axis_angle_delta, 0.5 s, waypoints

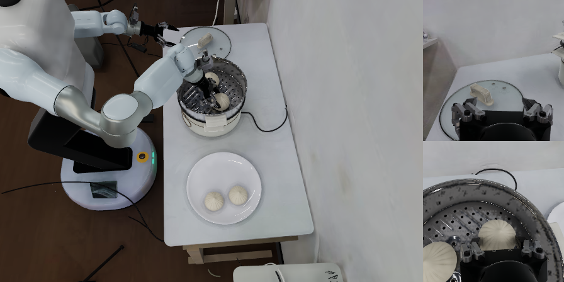R 607 -94 173, 49 -4 -87, -7 -100 1, 68. L 440 340 121, 93 -3 -38, -9 -98 -15, 90. Camera 514 -785 1184, 4 45 -89, 100 -9 0

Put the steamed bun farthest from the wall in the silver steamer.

right position: 0.0 0.1 -0.9; rotation: 0.04 0.03 1.00 0.4; gripper: 9.0
